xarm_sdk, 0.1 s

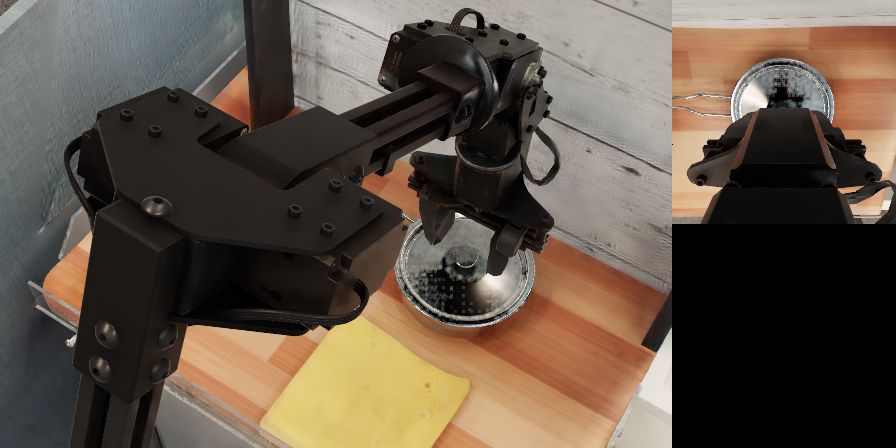R 356 14 64, 0 -1 -100, 5 -100 1, 35. Camera 2 -137 628, 45 33 -83, 59 -80 0
arm.set_servo_cartesian([356.1, 13.7, 63.7, 179.3, -0.1, 2.9])
arm.set_gripper_position(613)

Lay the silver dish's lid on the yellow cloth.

arm.set_servo_cartesian([355.9, 18.0, 57.1, 179.3, -0.2, 3.0])
arm.set_gripper_position(588)
